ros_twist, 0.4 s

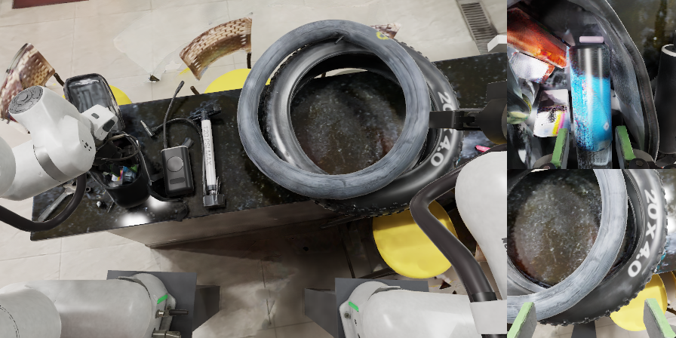R 350 -353 396, 46 -1 -89, 3 -100 2, 91. L 340 374 82, -6 -15 -99, 24 -96 13, 45. Camera 65 -4 923, 32 3 -95, 3 -100 -2

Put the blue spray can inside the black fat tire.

right_twist: {linear: {x: 0.000, y: 0.000, z: 0.000}, angular: {x: 0.00, y: 0.00, z: 0.00}}
right_gripper: {position: 0.091}
left_twist: {linear: {x: -0.002, y: -0.004, z: -0.021}, angular: {x: 0.00, y: 0.00, z: 0.00}}
left_gripper: {position: 0.045}
